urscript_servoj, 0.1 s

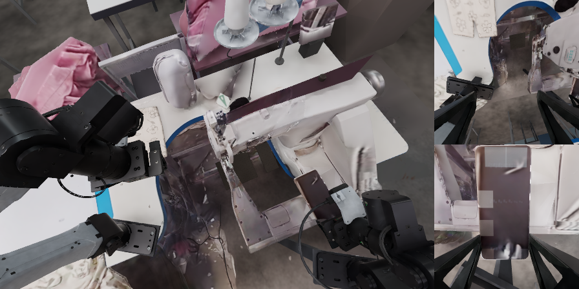R joints 20 38 18 -51 -5 -10, 127 -258 120, 27 19 -94, 52 -85 -3, 76. L joints -32 68 72 -87 0 -53, 161 218 295, 9 -7 -99, 34 -93 9, 98. Camera 92 13 712, 33 11 -94, 13 -99 -7
servoj([0.3568, 0.6680, 0.3096, -0.8841, -0.0849, -0.1741]) # right
rq_move(57) # right
servoj([-0.5644, 1.1891, 1.2564, -1.5202, 0.0052, -0.9172]) # left
rq_move(0) # left

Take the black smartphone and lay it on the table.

servoj([0.8466, 0.7275, 0.3286, -0.7942, 0.1304, 0.4101]) # right
rq_move(162) # right
servoj([-0.8340, 1.2062, 1.1214, -1.3794, 0.1575, -1.3906]) # left
